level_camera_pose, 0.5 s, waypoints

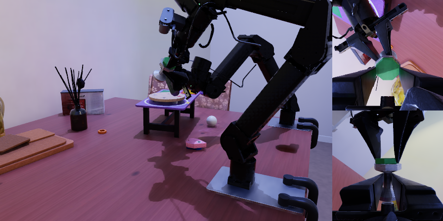R -2 94 848, -61 -35 -71, -35 -69 63, 16. L 14 68 825, -45 71 54, -13 54 -83, 39. Camera 362, 0 25 97, 100 0 0
R499524462439465429465431563016 L504517456455571554487554417039

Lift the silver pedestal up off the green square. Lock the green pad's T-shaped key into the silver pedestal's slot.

R499524462440465428465431563000 L503516456454571553489555417000
